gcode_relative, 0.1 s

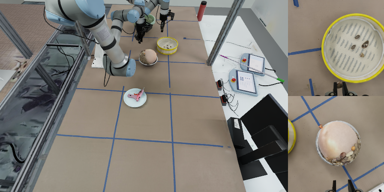R 322 8 211, 0 0 -100, -51 -86 0, 27. L 523 281 160, 0 0 -100, -18 -98 0, 14. Camera 422 -1139 995, -3 58 -82, 100 6 0

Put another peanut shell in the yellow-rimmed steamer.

T1 G91 G1 X0.0 Y0.0 Z0.0 A0.0 B0.0 C0.0 S27.6
T2 G91 G1 X4.0 Y-9.5 Z-19.0 A0.0 B0.0 C0.0 S0.2
